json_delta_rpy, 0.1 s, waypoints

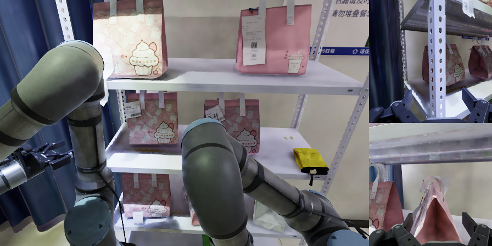R 345 3 203, 94 35 0, 35 -94 0, 88. L 250 534 517, 91 -42 0, -42 -91 0, 88. Camera -349 10 966, 87 14 -47, 16 -99 0

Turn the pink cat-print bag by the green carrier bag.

{"right": {"position": {"x": 14.0, "y": 5.3, "z": 0.2}, "rotation": {"roll": 0.2, "pitch": 0.1, "yaw": 0.0}}, "left": {"position": {"x": -0.2, "y": -0.1, "z": 0.4}, "rotation": {"roll": 0.0, "pitch": 0.0, "yaw": -0.1}}}
